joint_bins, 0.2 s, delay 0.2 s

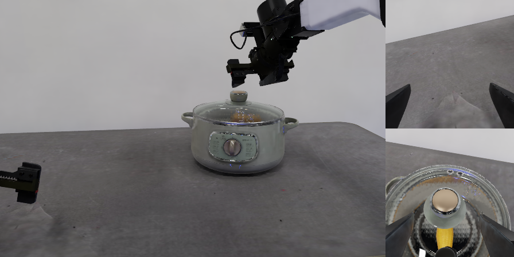R joints 14 100 85 -21 0 0, 504 -190 218, 77 18 -61, 22 -98 -1, 71. L joints 0 5 0 -7 4 11, 238 290 127, 97 -6 -24, -10 -98 -17, 88. Camera -335 34 365, 95 -10 -29, -10 -99 0

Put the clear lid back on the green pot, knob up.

128 127 128 127 128 128 209 128 128 128 128 128 128 255
